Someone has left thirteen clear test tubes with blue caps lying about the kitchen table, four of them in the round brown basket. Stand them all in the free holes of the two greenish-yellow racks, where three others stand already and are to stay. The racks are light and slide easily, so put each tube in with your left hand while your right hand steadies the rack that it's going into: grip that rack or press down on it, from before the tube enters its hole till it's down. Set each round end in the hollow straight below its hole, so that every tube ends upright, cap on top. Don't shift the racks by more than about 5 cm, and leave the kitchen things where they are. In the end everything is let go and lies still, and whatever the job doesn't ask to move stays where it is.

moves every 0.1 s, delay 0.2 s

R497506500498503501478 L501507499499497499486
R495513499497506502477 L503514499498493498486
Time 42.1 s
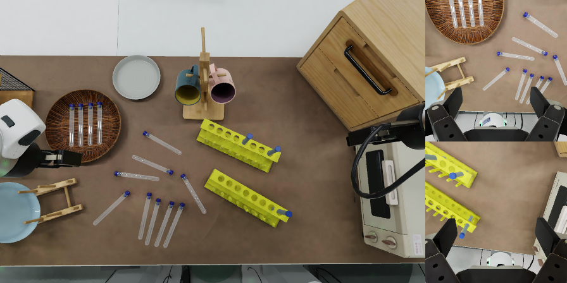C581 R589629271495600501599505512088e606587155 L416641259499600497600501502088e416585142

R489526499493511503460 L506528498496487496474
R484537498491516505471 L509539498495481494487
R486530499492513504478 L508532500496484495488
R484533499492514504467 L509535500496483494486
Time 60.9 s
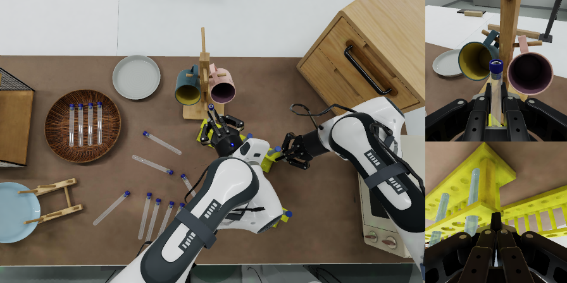C581 R560700266441576473541499409000e606597177 L504670300466543583593501537015e444600169

R497515501 L498494489513510502490
R497515501 L498498489512510501490
R497515501 L497503489510509500490
R497515501 L497506490507508499490
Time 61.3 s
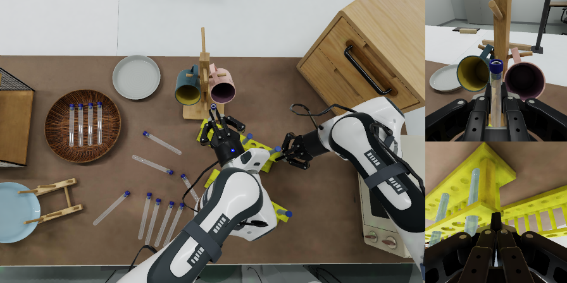C581 R560700266441576473541499409000e606597177 L504667300470530591595502530015e443598167

R497515501 L498506491504506499490
R497515501 L498504493502504498490
R497515501 L499501494501503497490
R497515501 L499500495501503497490
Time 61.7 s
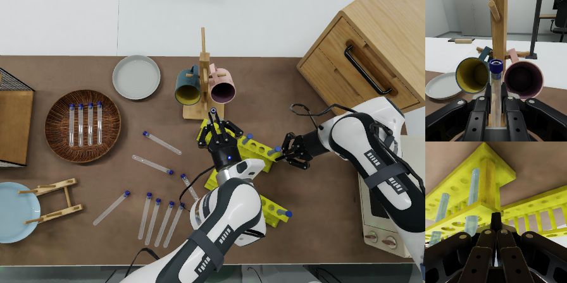C581 R560700266441576473541499409000e606597177 L504669298474524594597503526015e443598166

R497515501 L499499496501503497490
R497515501 L499500496500503497490
R497515501 L499500496500502497490
R497515501 L499500497
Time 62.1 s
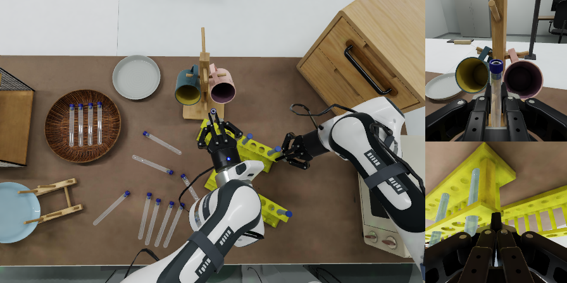C581 R560700266441576473541499409000e606597177 L504669298475523594597502525015e442597166

R497515501 L499500498
R497515501
R497515501
R497515501
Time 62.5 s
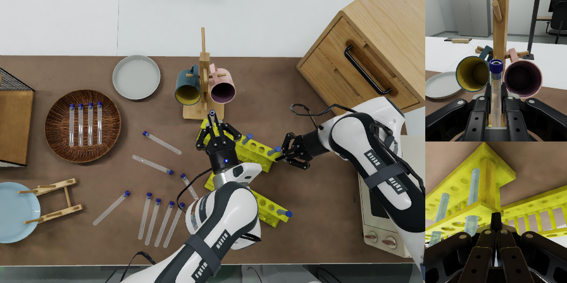C581 R560700266441576473541499409000e606597177 L504668297477524594597500524015e441596164

R497515501
R497515501 L501500502
R497515501 L501500502
R497515501 L501500502
R497515501 L501500502
R497515501 L501500502
R497515501 L502504502
R497515501 L502508502502500501490
R497515501 L502512502
R497515501 L501517501
R497515501 L500520501
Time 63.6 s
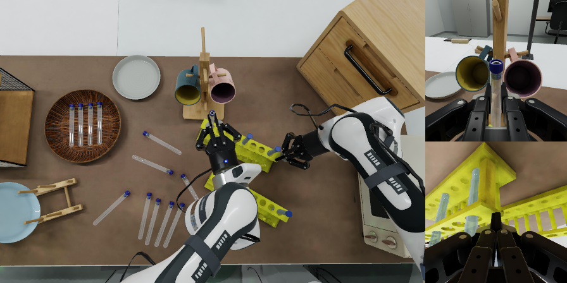C581 R560700266441576473541499409000e606597177 L504669297478523595597500523015e442597165

R497515501 L499520500
R497515501 L499519500
R497515501 L499519500
R497515501 L499519501503498501490
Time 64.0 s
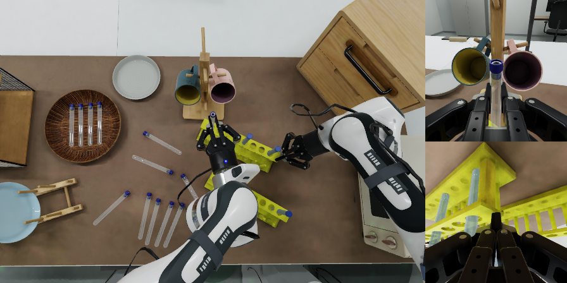C581 R560700266441576473541499409000e606597177 L504675297479524595598500522015e443598167

R497515501 L499519501503498501490
R497515501 L499520501503497501490
R497515501 L499521501503497501490
R497515501 L500521502503498501490
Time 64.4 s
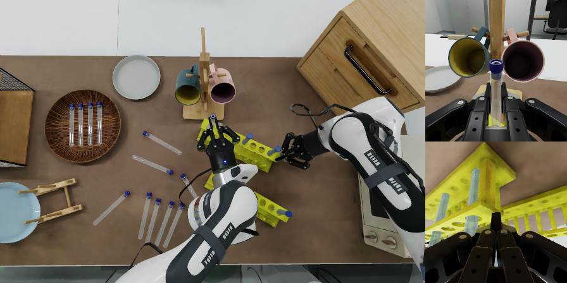C581 R560700266441576473541499409000e606597177 L504681297479523595598500522015e445600169

R497515501 L500520502503498501490
R497515501 L500514503503498501490
R497515501 L500512502503498500490
R497515501 L500511503503498500490
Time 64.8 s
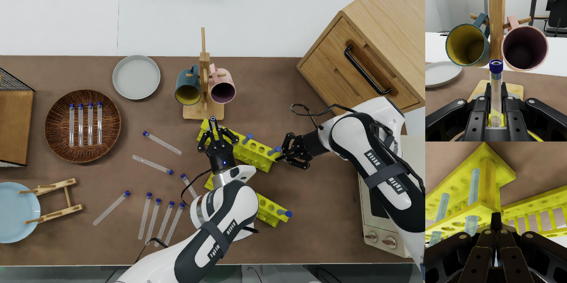C581 R560700266441576473541499409000e606597177 L504687297478523595598500522015e446602171

R497515501 L500509503503498500490
R497515501 L500509502502498501490
R497515501 L500508501
R497515501 L500508501
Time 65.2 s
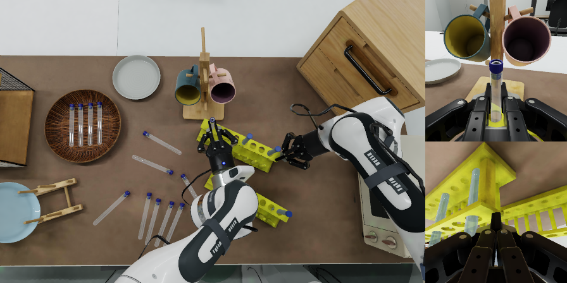C581 R560700266441576473541499409000e606597177 L504690297479523595598500522015e447603172

R497515501 L499508501501498500490
R497515501 L499508500
R497515501 L499506500
R497515501 L499505500
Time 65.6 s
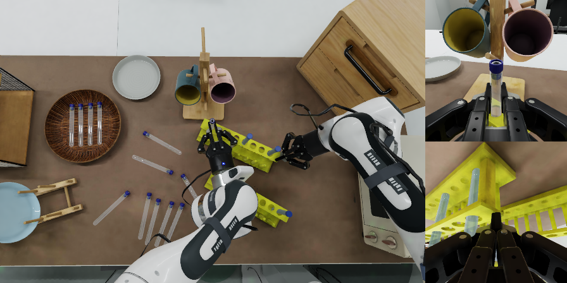C581 R560700266441576473541499409000e606597177 L504692297479523595598500522015e448604173

R497515501 L499505500
R497515501 L499505500
R497515501 L499505500
R497515501 L499505501
R497515501 L499505501
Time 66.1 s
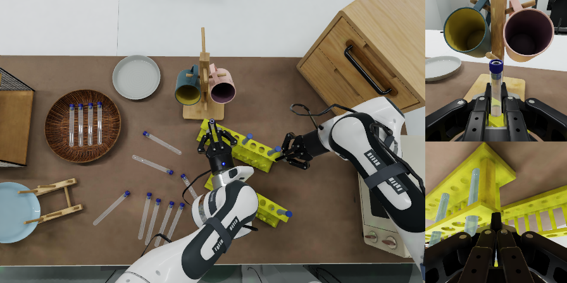C581 R560700266441576473541499409000e606597177 L504692297478522595597500523015e448604173

R497515501 L499505502
R497515501 L499505501
R497515501 L499505501
R497515501 L500505500
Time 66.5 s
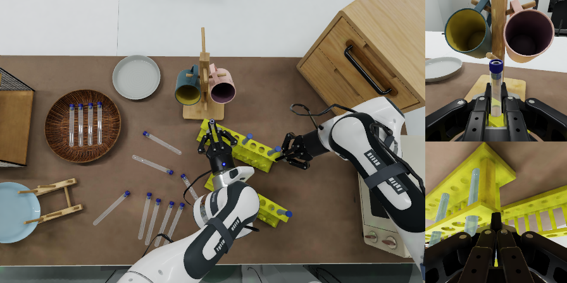C581 R560700266441576473541499409000e606597177 L504692297477521595597500524015e449604173

R497515501 L500505500
R497515501 L500505500
R497515501 L500505500498500500514
R497515501 L500504500498500500507
R497515501 L501499494498500500507
R497515501 L502491488
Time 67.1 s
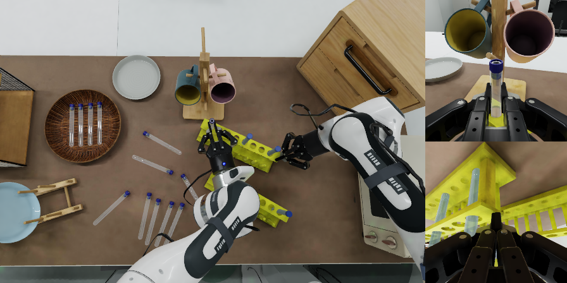C581 R560700266441576473541499409000e606597177 L504693297477521595597500524025e449605173

R497515501 L492476480
R497515501 L482465472
R497515501 L465466473496499501500
R497515501 L453469476493499501500
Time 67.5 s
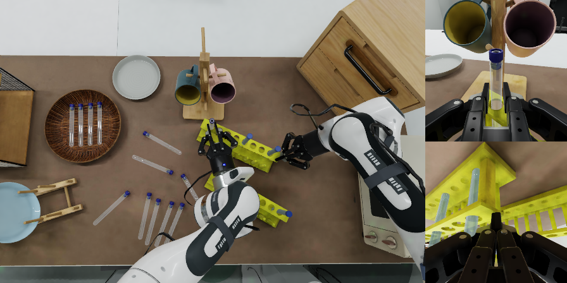C581 R560700266441576473541499409000e606597177 L504694295477522595597501524022e448604172

R497515501 L448475481491499502500
R498515501 L441482489487498503500
R500515501 L438487493484497504500
R500515501 L445490494483498504500
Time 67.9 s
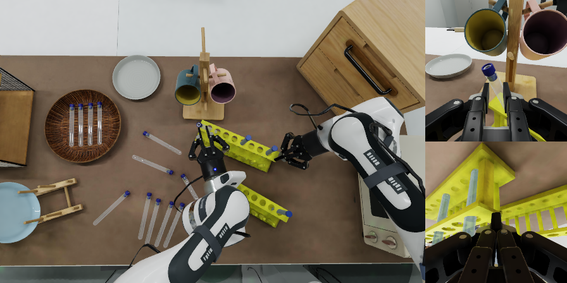C581 R559700266440575473541499409000e606597177 L492691292474528593597503526022e442598168

R500515501 L449491495483498504500
R500515501 L452493496483499503500
R500515501 L455494496484499503500
R500515501 L455495498483500502500
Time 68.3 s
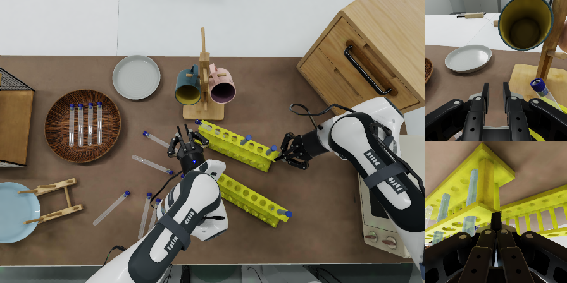C581 R559700266440575473541499409000e606597177 L476692294469542585595510530022e436595166

R500515501 L455496499483500501500
R500515501 L457496499484500500500
R500515501 L457496501484500500500
R500515501 L458496502484500499500
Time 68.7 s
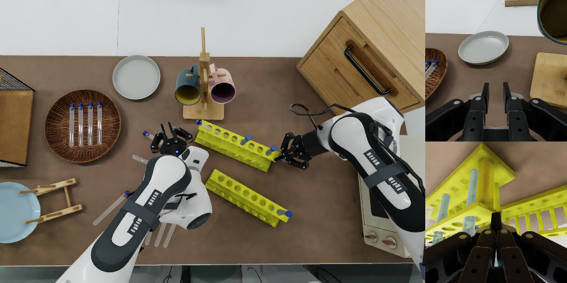C581 R559700266440575473541499409000e606597177 L462696296465555576594517531022e431594166

R500515501 L461495502485501499500
R500515501 L461495505485501498500
R500515501 L461496507485501497500
R500515501 L466495508486501497500
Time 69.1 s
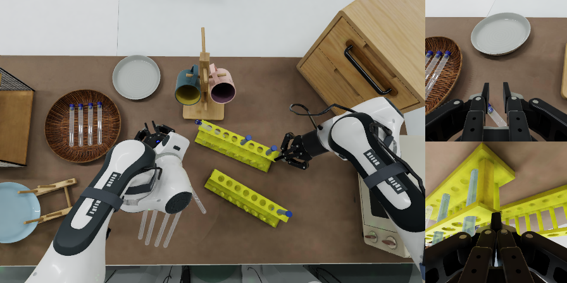C581 R559700266440575473541499409000e606597177 L448699297463567564593521531022e427594167

R500515501 L466497511485502496500
R500515501 L466500513485502496500
R500515501 L473500513487503496500
R500515501 L471501515486503495505
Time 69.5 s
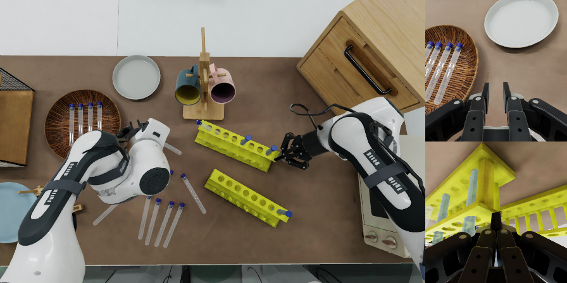C581 R559700266440575473541499409000e606597177 L435702298463578551592524531022e424594170

R500515501 L470502515485503494505
R500515501 L478499513488503495500
R500515501 L475499513486503495500
R500515501 L474500512484503494500
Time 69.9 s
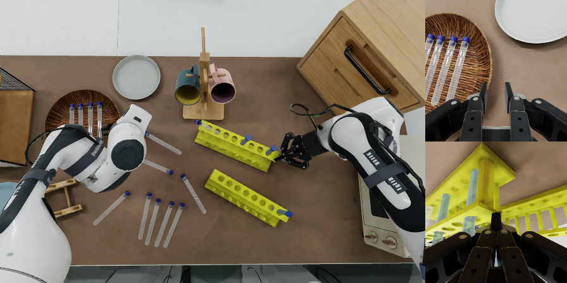C581 R559700266440575473541499409000e606597177 L424706301467586539593523528027e421596174

R500515501 L473500513481503492500
R500515501 L470500514480503491500
R500515501 L472500515480504490500
R500515501 L475500515480505489500
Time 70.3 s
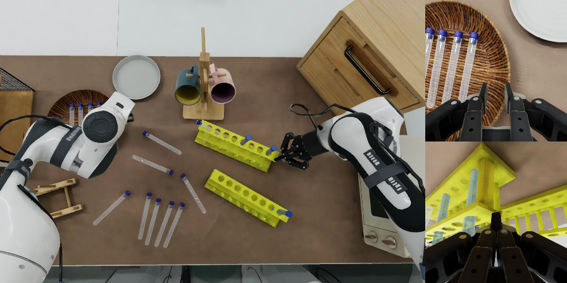C581 R559700266440575473541499409000e606597177 L414710303473594522594521526027e417600181

R500515501 L487496514486506491500
R500515501 L490495514486506490500
R500515501 L493494512486507489500
R500515501 L496491510488506490500
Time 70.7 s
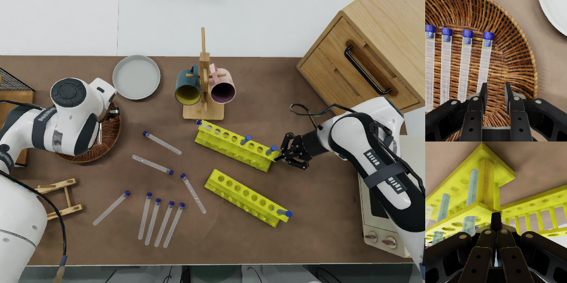C581 R559700266440575473541499409000e606597177 L406713305481598505596517521027e412607189

R500515501 L494490511488507490500
R500515501 L495490510488507489500
R500515501 L496489510489507489500
R500515501 L499488510493506491500
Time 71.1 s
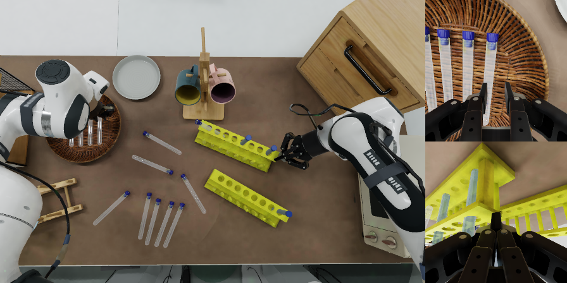C581 R559700266440575473541499409000e606597177 L403715305489599492598512516027e409614195

R500515501 L499488510493506491500
R500515501 L500488509493507491500
R500515501 L500486509493507491500
R500515501 L499487509495506491500
